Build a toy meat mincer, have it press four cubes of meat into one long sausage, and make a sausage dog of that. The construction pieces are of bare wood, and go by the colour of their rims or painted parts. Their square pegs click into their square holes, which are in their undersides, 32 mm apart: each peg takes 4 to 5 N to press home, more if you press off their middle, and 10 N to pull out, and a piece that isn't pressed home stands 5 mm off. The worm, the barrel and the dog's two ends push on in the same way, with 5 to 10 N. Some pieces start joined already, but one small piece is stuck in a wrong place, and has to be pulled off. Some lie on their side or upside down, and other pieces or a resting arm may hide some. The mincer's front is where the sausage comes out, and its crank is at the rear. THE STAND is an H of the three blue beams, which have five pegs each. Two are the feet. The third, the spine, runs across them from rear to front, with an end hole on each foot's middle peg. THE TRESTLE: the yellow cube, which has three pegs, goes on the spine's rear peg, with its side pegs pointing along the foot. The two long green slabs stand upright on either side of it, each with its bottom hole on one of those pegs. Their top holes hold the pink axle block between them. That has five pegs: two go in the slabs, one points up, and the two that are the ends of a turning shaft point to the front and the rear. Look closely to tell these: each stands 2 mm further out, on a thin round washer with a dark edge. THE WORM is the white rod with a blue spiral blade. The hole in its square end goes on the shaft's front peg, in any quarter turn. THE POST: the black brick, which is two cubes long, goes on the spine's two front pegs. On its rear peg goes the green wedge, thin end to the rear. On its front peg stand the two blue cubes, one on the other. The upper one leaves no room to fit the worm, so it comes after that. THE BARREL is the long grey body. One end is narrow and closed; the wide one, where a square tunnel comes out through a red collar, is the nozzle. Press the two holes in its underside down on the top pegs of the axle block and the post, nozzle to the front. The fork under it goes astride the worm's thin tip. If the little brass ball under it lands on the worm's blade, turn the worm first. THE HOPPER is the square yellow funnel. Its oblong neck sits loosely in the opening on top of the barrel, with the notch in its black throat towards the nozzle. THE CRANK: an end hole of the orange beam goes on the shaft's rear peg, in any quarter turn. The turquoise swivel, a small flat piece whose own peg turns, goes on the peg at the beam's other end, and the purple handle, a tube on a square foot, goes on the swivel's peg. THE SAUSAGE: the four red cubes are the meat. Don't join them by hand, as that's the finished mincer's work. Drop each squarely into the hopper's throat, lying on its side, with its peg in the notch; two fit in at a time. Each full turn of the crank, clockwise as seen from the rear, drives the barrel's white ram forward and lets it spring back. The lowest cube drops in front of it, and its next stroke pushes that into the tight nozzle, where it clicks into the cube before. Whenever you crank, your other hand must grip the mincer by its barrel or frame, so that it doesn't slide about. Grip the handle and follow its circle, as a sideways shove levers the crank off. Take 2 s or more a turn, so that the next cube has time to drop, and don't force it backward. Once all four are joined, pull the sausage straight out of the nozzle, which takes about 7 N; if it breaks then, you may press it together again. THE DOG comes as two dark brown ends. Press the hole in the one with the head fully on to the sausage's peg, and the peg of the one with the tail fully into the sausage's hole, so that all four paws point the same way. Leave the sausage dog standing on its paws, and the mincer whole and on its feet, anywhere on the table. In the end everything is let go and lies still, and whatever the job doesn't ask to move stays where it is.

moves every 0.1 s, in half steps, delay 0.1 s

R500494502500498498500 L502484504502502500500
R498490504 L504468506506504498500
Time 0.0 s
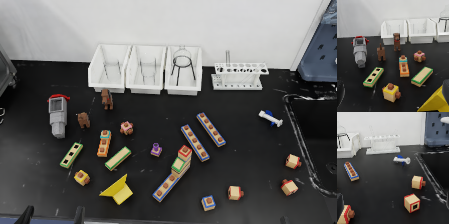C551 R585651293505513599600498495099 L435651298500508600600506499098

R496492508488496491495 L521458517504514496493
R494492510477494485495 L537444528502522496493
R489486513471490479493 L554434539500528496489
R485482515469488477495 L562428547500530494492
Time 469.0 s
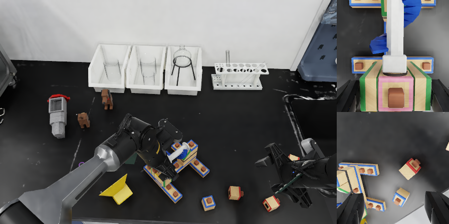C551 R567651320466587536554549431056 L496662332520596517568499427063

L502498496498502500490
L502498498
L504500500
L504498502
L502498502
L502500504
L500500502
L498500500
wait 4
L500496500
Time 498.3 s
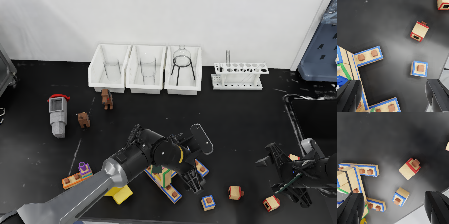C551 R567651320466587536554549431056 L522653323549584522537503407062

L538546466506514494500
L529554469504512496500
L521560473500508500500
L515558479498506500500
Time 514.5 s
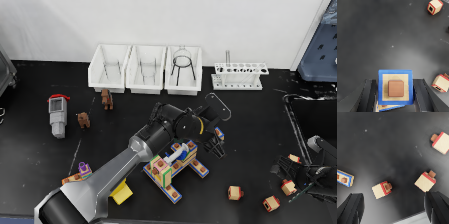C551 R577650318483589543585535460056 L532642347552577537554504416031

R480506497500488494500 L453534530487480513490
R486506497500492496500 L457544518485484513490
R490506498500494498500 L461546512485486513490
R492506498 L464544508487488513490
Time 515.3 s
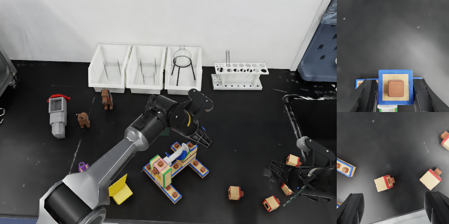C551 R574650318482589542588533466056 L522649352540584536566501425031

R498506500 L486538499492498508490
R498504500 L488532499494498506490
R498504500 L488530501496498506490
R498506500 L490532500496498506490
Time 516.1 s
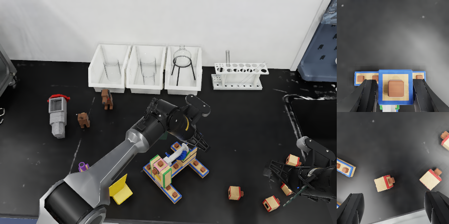C551 R573650318482589542588533467056 L520654352537587534567500426031

R498506500 L494516502
R498504500 L494514500
R498504500 L494514500
R498504500 L494514500
R498504500 L494514500
R498504500 L494514500
L496512500
L498510502
L498508502
L500504500
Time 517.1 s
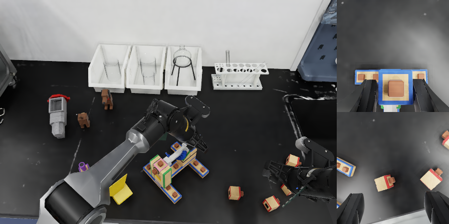C551 R573650318482589542588533467056 L520655352536587533567501426031

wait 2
L500508502
L500514504
L500514504
L500516506
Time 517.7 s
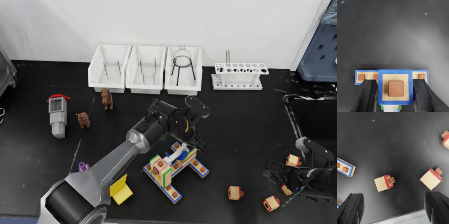C551 R573650318482589542588533467056 L520656352536587533567501426031

L498516506
L498518506
L498514504
L498512502
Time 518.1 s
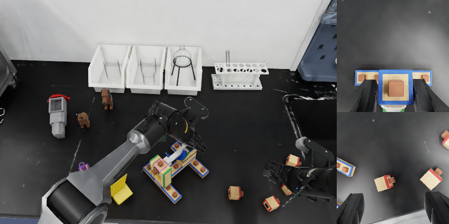C551 R573650318482589542588533467056 L519659353535587534568501426031

L498510502
L500506502
hold
hold
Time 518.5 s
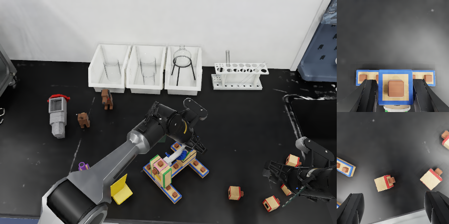C551 R573650318482589542588533467056 L519660354535587534568501426031

hold
hold
hold
hold
hold
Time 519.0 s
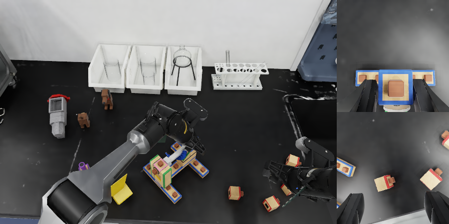C551 R573650318482589542588533467056 L519660353535587533567501426031

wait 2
L500502498
L502504498
L502508498
L502512498
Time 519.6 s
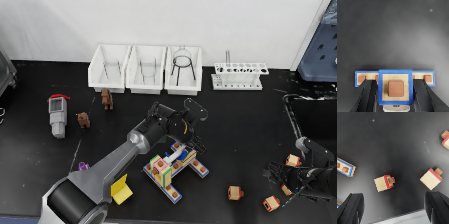C551 R573650318482589542588533467056 L519660354536587533567501426031

L502512496
L502512496
L502508496
L500508496
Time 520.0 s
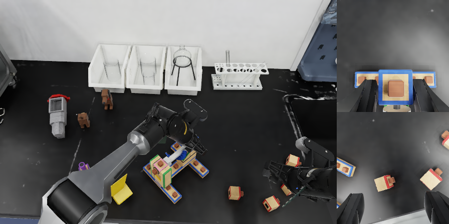C551 R573650318482589542588533467056 L519661354536587534567501426031

L500508494
L500508494
L500508494
L500508494
L500508494
L500508494
L500508494
L498506496
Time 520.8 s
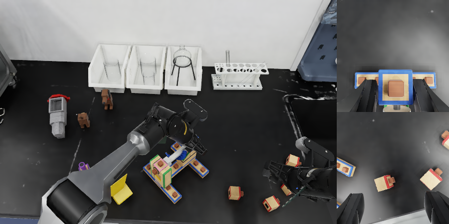C551 R573650318482589542588533467056 L519661354536587534567501426031

L498506496
L498506496
L498508496
L498502496
L498496496
L498494494
L500490492496500502490
L500490490494500504490
L502488490494500504490
L504492496
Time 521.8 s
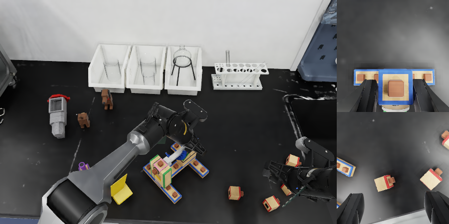C551 R573650318482589542588533467056 L519661353535588532567500426031

L504496498
L502500500
L500502502
L500504502
L500506502
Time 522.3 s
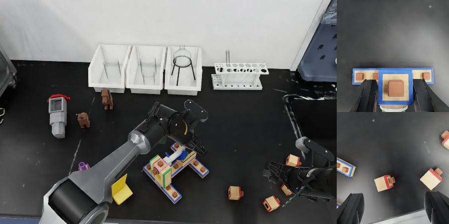C551 R573650318482589542588533467056 L519661353535588532567500426031

L498504502
hold
hold
hold
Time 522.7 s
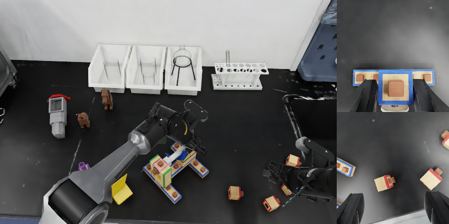C551 R573650318482589542588533467056 L519662353535588532567500426031

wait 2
L498506498
L498510496
L496518494496500504490
L494520492496500504490
L494522492494500506490
L492530490494500506490
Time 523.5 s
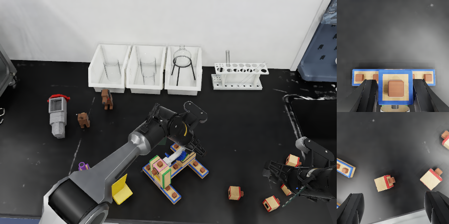C551 R573650318482589542588533467056 L519663353535588532567500426031

L489536488492500508490
L487542487490500510490
L485544483488500511490
L485550481487500513490
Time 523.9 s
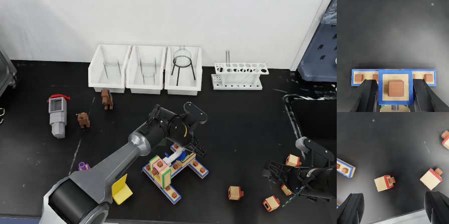C551 R573650318482589542588533467056 L519664353535588532567500426031

L483556479487500513490
L481562477485500515490
L481568477483502517490
L479572475483502517490
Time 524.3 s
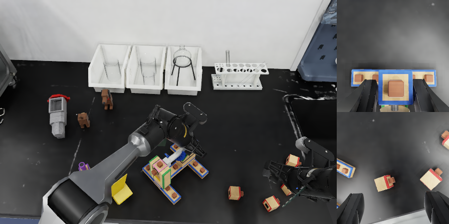C551 R573650318482589542588533467056 L519664353535588532568500426031

L479570475483502517490
L481568475483502517490
L483558479485502515490
L487548483489500513490
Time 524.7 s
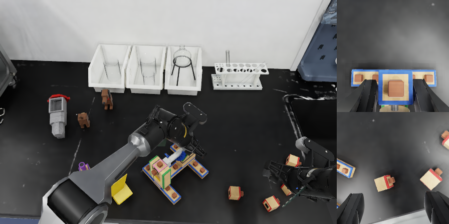C551 R573650318482589542588533467056 L519664353535588532568500426031

L489538486490500508490
L494528492494500506490
L498518494498500504490
L500506498500500502490
L500502500502500500490
L502498502
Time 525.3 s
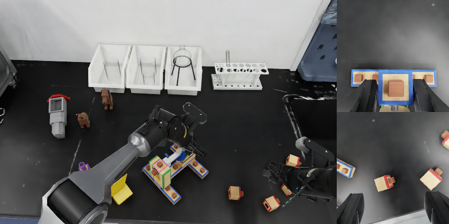C551 R573650318482589542588533467056 L519664353535588532568500427031

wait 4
L502500502502500500526
L500498502502500500526
L500498502502500500520
L500496502
L498492502
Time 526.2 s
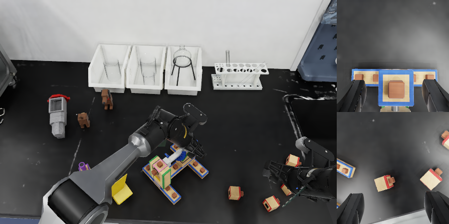C551 R573650318482589542588533467056 L519665353534588532568501426055

L498488500
L492474494
L486460491504500500500
L477438487
L473420487506498498500
L470402509514494491500
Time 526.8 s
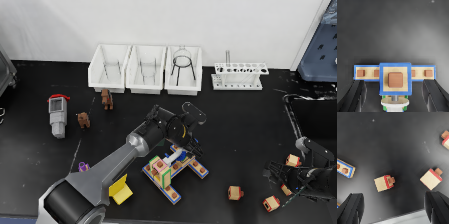C551 R573650318482589542588533467056 L517660350533589532567502426055

L472388533521490485500
L465374568529484479505
L460368588535480476505
L449368597537478474506
